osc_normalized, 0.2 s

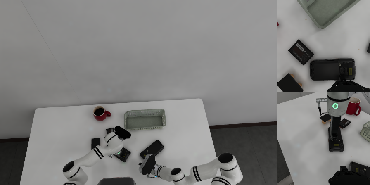R 256 -35 98, 31 48 -82, 84 -55 0, 0. L 324 96 43, 0 0 -100, -55 -83 0, 0. Camera 71 -19 1275, 49 -1 -87, -3 -100 0

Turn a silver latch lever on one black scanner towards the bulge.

[0.000, 0.000, 0.000, 0.000, 0.000, 0.000, 1.00, -0.003, -0.003, -0.025, 0.000, 0.000, 0.000, 1.00]
